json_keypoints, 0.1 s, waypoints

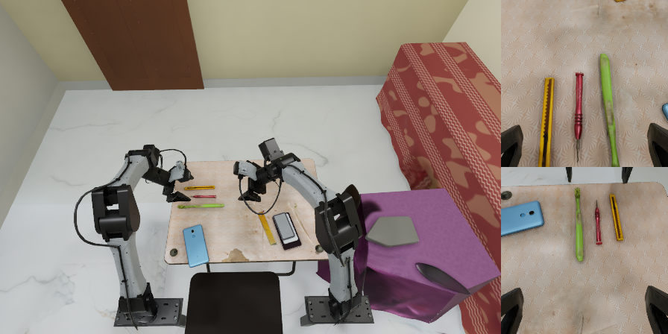R 390 3 151, 1 74 -67, 100 -1 0, 98. L 420 214 92, -2 -73 -69, -100 -1 4, 97. Camera -81 -35 983, 55 1 -83, -1 -100 -1
{"right": {"points": [389.2, -85.3, 231.9, 331.0, 3.6, 150.9, 448.7, 3.0, 151.1]}, "left": {"points": [422.4, 301.6, 174.4, 361.3, 213.9, 94.2, 478.6, 215.0, 89.6]}}

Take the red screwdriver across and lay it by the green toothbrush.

{"right": {"points": [388.6, -85.4, 231.8, 330.7, 4.4, 151.2, 448.9, 2.3, 150.7]}, "left": {"points": [420.0, 300.6, 194.2, 360.8, 213.0, 112.3, 478.9, 212.5, 112.6]}}
